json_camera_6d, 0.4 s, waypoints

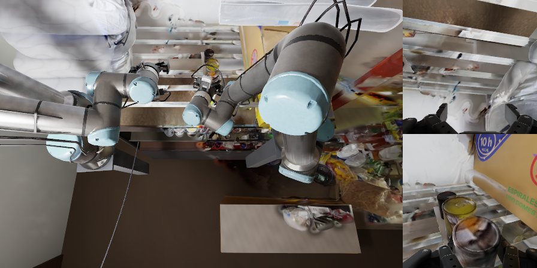R 57 -262 916, 30 -64 71, 94 33 -11, 61. L -211 -298 793, -14 -57 81, -98 17 -5, 88. Camera 1434, 0 -28 -96
{"right": {"position": [0.057, -0.262, 0.916], "rotation": [0.161, -0.700, -0.696, 0.939, 0.325, -0.109], "gripper": 0.061}, "left": {"position": [-0.211, -0.298, 0.793], "rotation": [0.110, 0.805, 0.583, -0.984, 0.170, -0.049], "gripper": 0.088}}

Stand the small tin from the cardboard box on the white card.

{"right": {"position": [0.056, -0.264, 0.927], "rotation": [0.162, -0.698, -0.698, 0.939, 0.326, -0.107], "gripper": 0.021}, "left": {"position": [-0.211, -0.298, 0.793], "rotation": [0.112, 0.802, 0.586, -0.984, 0.171, -0.047], "gripper": 0.087}}
